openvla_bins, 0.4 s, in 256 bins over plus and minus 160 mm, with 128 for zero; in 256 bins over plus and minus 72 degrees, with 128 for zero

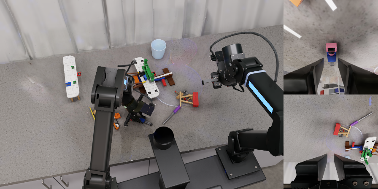R 294 -47 1074, -7 13 99, -98 16 -9, 16. L 1 113 1253, 44 64 63, 45 -77 46, 28. Camera 1146, 0 -52 -85

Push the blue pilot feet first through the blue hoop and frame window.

128 128 128 128 128 128 44 128 129 128 128 128 128 73
